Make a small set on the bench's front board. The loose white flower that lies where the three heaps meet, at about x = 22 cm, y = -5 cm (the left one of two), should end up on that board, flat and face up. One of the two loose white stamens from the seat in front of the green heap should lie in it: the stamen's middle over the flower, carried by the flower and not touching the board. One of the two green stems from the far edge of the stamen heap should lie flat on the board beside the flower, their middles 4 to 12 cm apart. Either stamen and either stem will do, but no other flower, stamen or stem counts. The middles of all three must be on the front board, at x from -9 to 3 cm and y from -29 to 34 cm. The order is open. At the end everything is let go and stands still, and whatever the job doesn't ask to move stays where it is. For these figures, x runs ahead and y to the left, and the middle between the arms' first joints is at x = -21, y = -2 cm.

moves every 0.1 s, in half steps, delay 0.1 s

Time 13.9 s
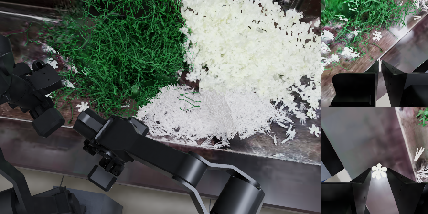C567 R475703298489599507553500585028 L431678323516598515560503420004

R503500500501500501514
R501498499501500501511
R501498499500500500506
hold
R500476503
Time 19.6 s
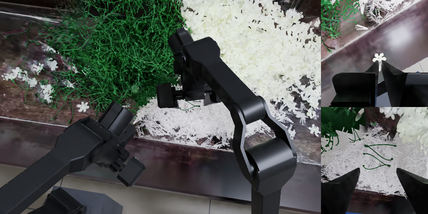C567 R524695333503600496599497510070 L473696296512598514577500436004

R497508500500502500500 L503508503
R497508500 L503508503
R499508501 L503510503
R500508500500502500500 L503510503
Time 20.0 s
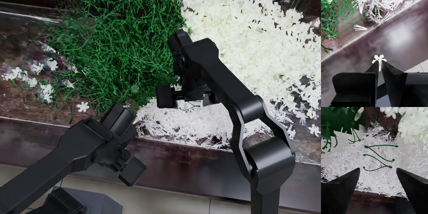C567 R523696333503600496600497509070 L474698297512598514577500436004

R500508500 L504510501
R499510499501504499500 L503508503
R499510499 L501504501
R500510500
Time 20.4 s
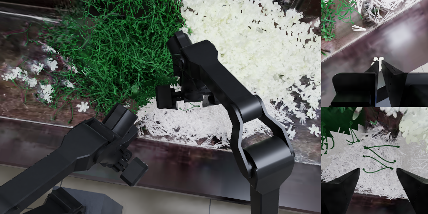C567 R523698333504600497600497507070 L474700297512598514577500436004

R501510501
R500510500
R500500500
R500500500 L500500500
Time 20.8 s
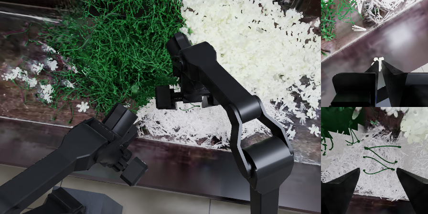C567 R523699333504600497600496507070 L474700297512598514577500436004

hold
hold
hold
hold
R500500500500500500495 L500500500500500500514
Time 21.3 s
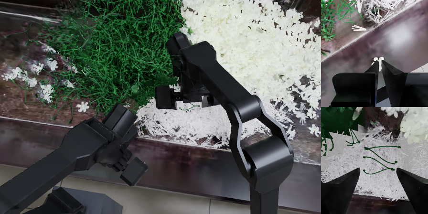C567 R523698333504600497600496507070 L474700297512598514577500436004

R501500499500500500495 L500500500500500500512
R500500500500500500492 L500500500500500500507
R501502499500500500492
R500500500500500500492
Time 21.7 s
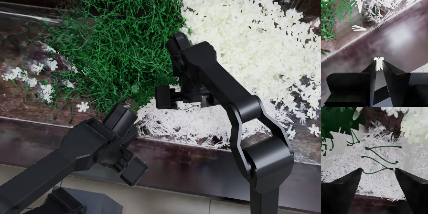C567 R523699333504600497600497507061 L474700297512598514577500436014

R501500499500500500492
R500498500500500500495
R500500500500500500492
R500484500500500500495 L500484500
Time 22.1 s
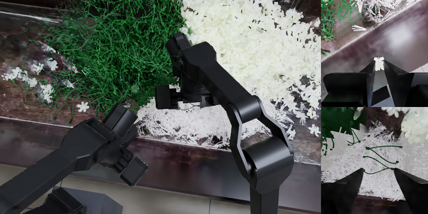C567 R523699333504600497600497507056 L474700297512598514577500436016

R500470500500500500495 L500468500
R496442496501500501506 L479440508503494497500
R491420486 L454424512503488497500
R476418464504496501500 L426422524507482495500
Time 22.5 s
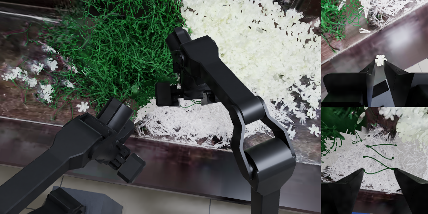C567 R523691332504600497600496507056 L471692298512598515579500439016

R466428445508492500500 L411430529511478494500
R459434435513490501500 L407434539515474492500
R459434432514490502500 L408434544514472494500
R458432434516490504500 L413434548514470494500
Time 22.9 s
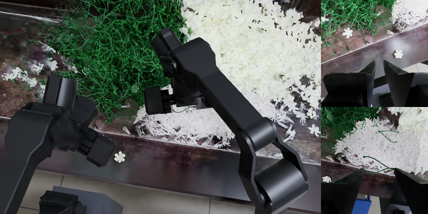C567 R516677322504600503599496512056 L454678305513596524588500452016

R458432434516488504500 L412434549514470494500
R476458461509494502500 L448460531510482495500
R492486488 L482486511503494497500
hold
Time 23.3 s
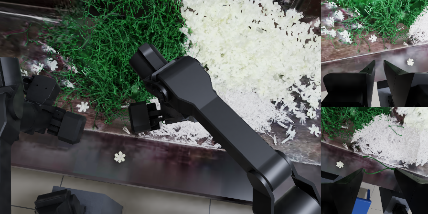C567 R510667312502599511598496517056 L441668312512594533594499467016

hold
R497496500
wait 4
R486520495500498500500
R454572477493494499500
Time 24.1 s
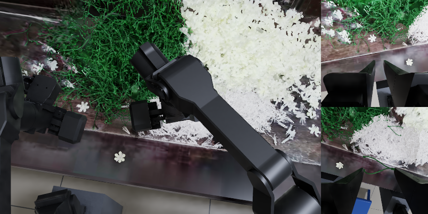C567 R510667312502599511598496517056 L441668312513594533594499467016

R427630447486492498500
R424662420481492497500
R442652412483492495500
R469602433487494496500
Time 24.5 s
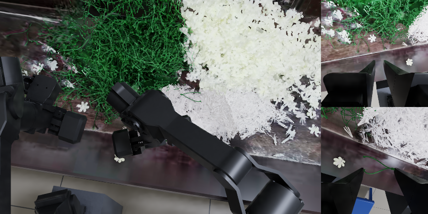C567 R498692300504600503597495523056 L441668312513594533594499467016

R489542468
R497508494
hold
hold
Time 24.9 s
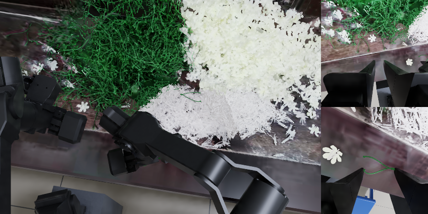C567 R495701294505600499597495524056 L441668312513594533594498467016

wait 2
R500502500
R501508499
R501510499
R500510500
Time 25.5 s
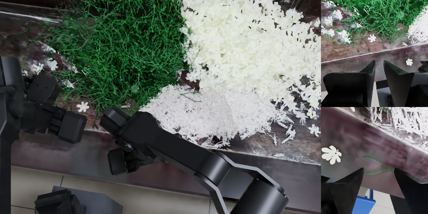C567 R495702294505600499597496524056 L441668312513594533594498467016

R500510500
R501510499
R501510499
R500500500
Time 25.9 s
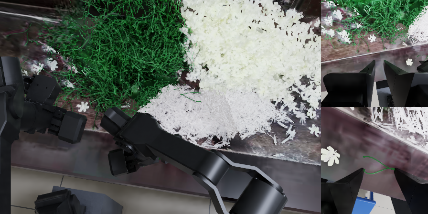C567 R495703294505600499597496524056 L441668312513594533594498467016

R500500500
R500500500
R501498499
hold
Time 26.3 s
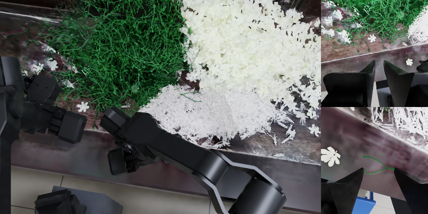C567 R495703295505600499597496524056 L441668312513594533594498467016

R501498499501500501514
R500496500501500501511
R500498500500500500506
hold
R500476500
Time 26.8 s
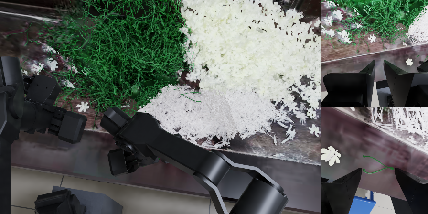C567 R495702294504600499597496524066 L441668312513594533594498467016

R503454500
R527430495
R549416488
R572420484
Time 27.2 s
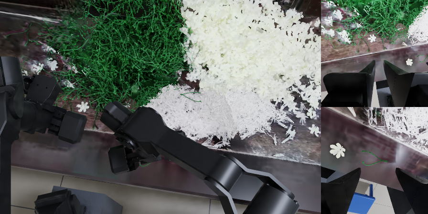C567 R498692294504600499597496524067 L441668312513594533594498467016

R584430482
R556462486
R520488493
hold
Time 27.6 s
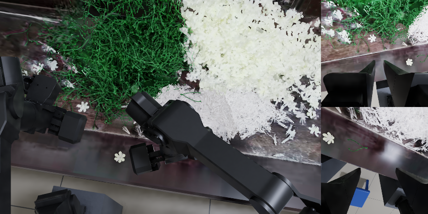C567 R510681292504600499597496524067 L441668312513594533594498467016

hold
hold
hold
hold
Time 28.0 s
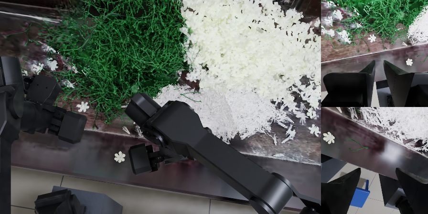C567 R510681291504600499597496524067 L441668312513594533594498467016

hold
hold
hold
hold
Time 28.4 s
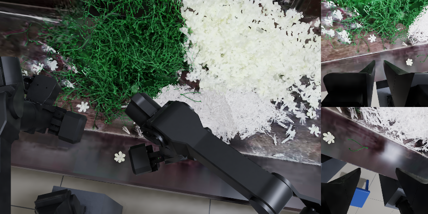C567 R510681291504600499597496524067 L441668312513594533594498467016

hold
hold
hold
hold
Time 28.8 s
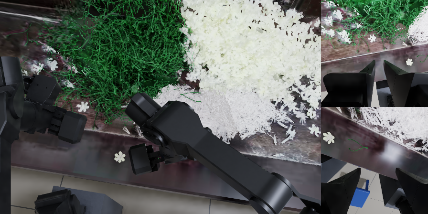C567 R510681291504600499597496524067 L441668312513594533594498467016

done
